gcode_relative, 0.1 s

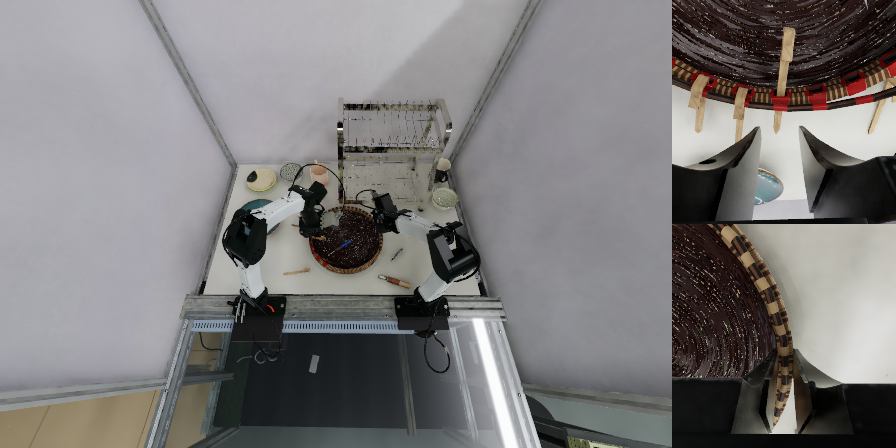R 327 -172 46, 52 9 -85, 21 -98 2, 14. L 290 135 82, -2 -13 -99, -100 -3 2, 36. Camera -190 -4 979, 50 2 -87, 1 -100 -2

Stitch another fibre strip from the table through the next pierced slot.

T1 G91 G1 X0.0 Y0.0 Z0.0 A0.0 B0.0 C0.0 S0.0
T2 G91 G1 X-0.5 Y0.3 Z-4.7 A0.0 B0.0 C0.0 S35.6
